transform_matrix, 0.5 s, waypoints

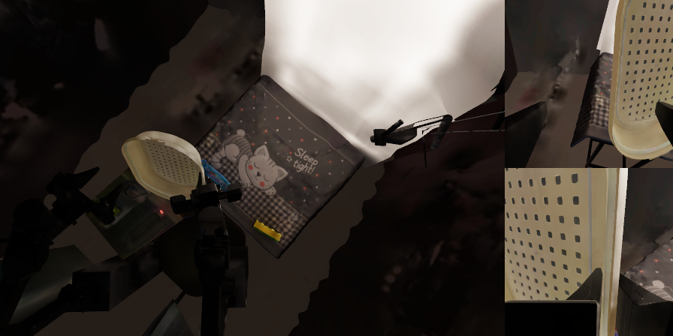R 387 -216 300, 88 26 -40, 19 -96 -20, 3. L 382 37 326, 69 -58 -43, -56 -81 19, 86. Camera 308 -357 1119, 12 0 -99, -3 -100 0
right matrix: 0.434 0.194 0.880 0.387 -0.097 -0.961 0.260 -0.216 0.896 -0.199 -0.398 0.300; gripper: 0.003
left matrix: 0.457 -0.556 0.694 0.382 -0.104 -0.809 -0.579 0.037 0.883 0.192 -0.427 0.326; gripper: 0.086

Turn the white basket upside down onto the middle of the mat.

right matrix: 0.431 0.194 0.881 0.387 -0.095 -0.961 0.258 -0.215 0.897 -0.195 -0.396 0.299; gripper: 0.000
left matrix: 0.428 -0.623 0.654 0.378 -0.110 -0.754 -0.647 0.007 0.897 0.206 -0.391 0.332
